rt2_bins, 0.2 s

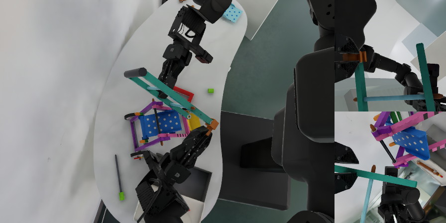R 390 -44 317, 20 96 -21, -63 29 72, 17. L 245 49 352, -48 -85 20, 71 -24 66, 14. Camera 329 160 963, 5 -23 -97, -98 -21 0

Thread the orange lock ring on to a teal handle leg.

0 125 129 127 128 129 130 255 126 128 127 128 128 128 255
